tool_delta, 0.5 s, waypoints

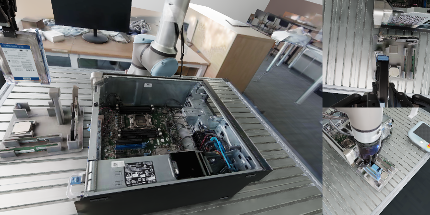R -336 204 436, -2 100 1, 31 1 -95, 22. Camera 505, 14 64 75, 98 -22 0

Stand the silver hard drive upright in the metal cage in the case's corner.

R610584434500497503483
